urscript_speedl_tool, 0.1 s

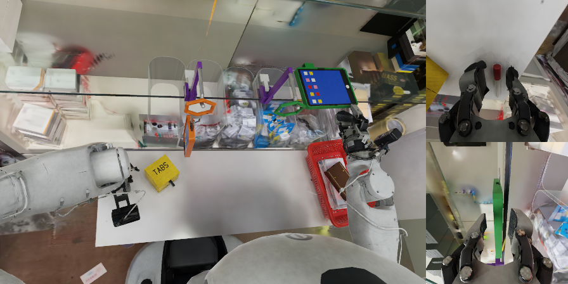R 570 609 382, 1 4 100, 0 100 -4, 37. L -115 834 153, -1 100 0, -94 -1 -33, 31. Camera 855, 20 91 36, 98 -22 0

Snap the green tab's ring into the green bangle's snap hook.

speedl(in_tool([-0.001, 0.002, 0.028, 0.00, 0.00, 0.00]), a=5) # right
rq_move(179) # right
speedl(in_tool([-0.006, 0.005, -0.001, -0.02, -0.01, 0.02]), a=5) # left
rq_move(192) # left
